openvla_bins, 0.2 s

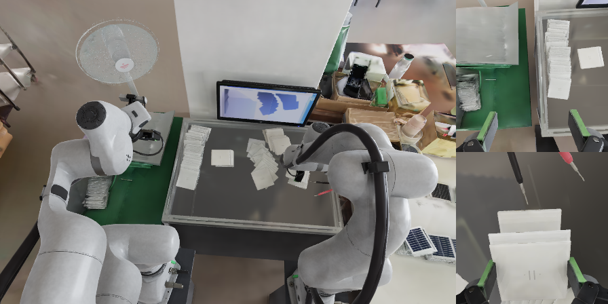R 332 98 1260, -3 55 83, -35 78 -52, 89. L -300 -53 939, 2 9 100, 100 9 -3, 91. Camera 1145, 3 -55 -83

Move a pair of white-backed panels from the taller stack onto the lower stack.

128 128 128 128 128 128 224 128 128 128 128 128 128 255
